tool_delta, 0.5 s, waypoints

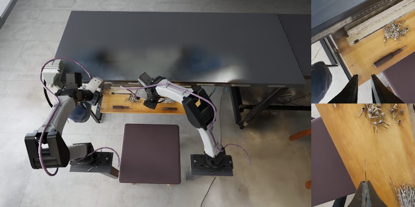R -36 924 466, -17 98 7, 36 0 93, 0. L -301 826 473, 31 82 48, 85 -1 -53, 16. Camera 977, 0 89 46, 100 1 0

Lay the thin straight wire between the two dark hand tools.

R502495529502496498499 L500500500500500500501
